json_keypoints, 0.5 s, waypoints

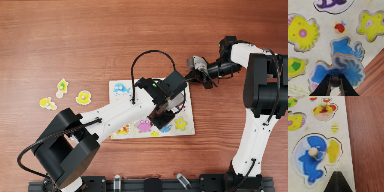R 372 -133 21, -6 83 -56, 100 2 -8, 0. L 220 -26 71, 2 -13 -99, -79 -61 7, 10. Camera 12 19 880, 33 0 -94, -2 -100 -1
{"right": {"points": [379.6, -232.8, 87.8, 362.4, -133.4, 21.9, 382.4, -133.0, 20.4]}, "left": {"points": [217.3, -10.5, 190.4, 207.6, -35.4, 72.5, 231.4, -16.9, 70.5]}}

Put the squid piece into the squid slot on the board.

{"right": {"points": [372.5, -234.4, 71.9, 350.0, -141.6, -1.5, 369.8, -141.0, -4.1]}, "left": {"points": [214.3, -45.3, 172.5, 207.3, -52.9, 52.5, 226.9, -49.1, 52.8]}}
